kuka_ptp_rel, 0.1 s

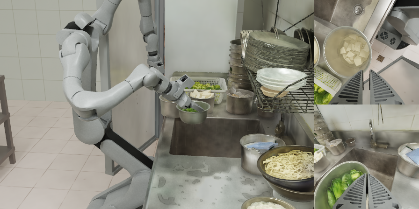R joints -67 -56 -15 -127 94 -55 -28, 568 -88 216, 64 49 -59, 48 -85 -19, 2. L joints -64 -9 -152 -143 -103 -15 -5, 320 394 146, 13 14 -98, -86 -48 -18, 17. Camera 528 -1768 851, -9 93 -34, 99 10 0

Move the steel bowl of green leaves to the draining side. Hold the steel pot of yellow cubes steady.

R: PTP_REL {A1 -3.78, A2 -2.49, A3 4.09, A4 0.80, A5 -0.25, A6 1.35, A7 2.24}
R: GRIP(0.0)
L: PTP_REL {A1 -0.35, A2 1.07, A3 -0.79, A4 1.15, A5 3.87, A6 1.22, A7 -0.32}
L: GRIP(28.2)
